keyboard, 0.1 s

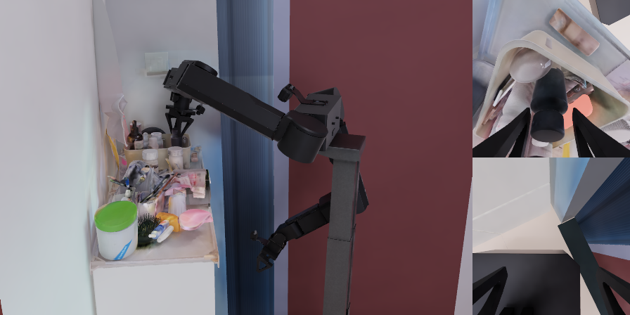R 108 1178 1968, -44 89 15, 33 0 94, 99. L -216 606 1927, -19 98 -12, 66 3 -75, 45. Base. Camera 716, 0 34 94, 100 0 0

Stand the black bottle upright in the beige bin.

R> x1 L> d1 z4
